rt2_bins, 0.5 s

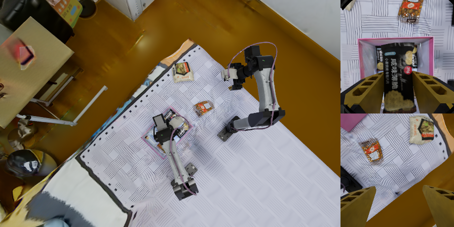R 258 -378 227, 25 21 -95, 79 -61 7, 93. L 294 49 154, -1 -38 -93, -100 -4 3, 50. Camera 281 84 1085, 9 -8 -99, -70 -71 0

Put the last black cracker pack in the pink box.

0 127 124 128 127 127 126 0 128 128 128 127 128 129 129
